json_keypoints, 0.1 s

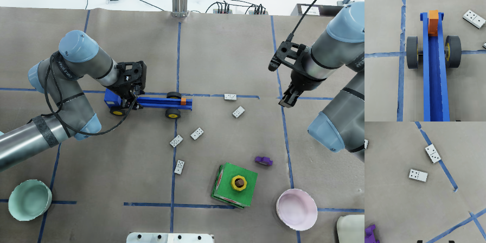R 512 -332 172, 0 0 -100, 86 -52 0, 35. L 549 123 57, 0 -35 -94, -100 1 -1, 51. Camera 195 -22 807, 35 0 -94, 2 -100 1
{"right": {"points": [511.8, -331.9, 292.1, 488.3, -318.1, 172.0, 535.0, -346.4, 172.1]}, "left": {"points": [548.7, 164.2, 169.7, 513.6, 123.2, 56.8, 584.7, 122.3, 57.4]}}

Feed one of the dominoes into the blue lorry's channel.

{"right": {"points": [512.0, -332.0, 292.1, 488.8, -318.4, 172.0, 534.9, -346.3, 172.1]}, "left": {"points": [548.8, 160.3, 163.5, 513.8, 119.4, 50.6, 584.1, 118.3, 51.2]}}
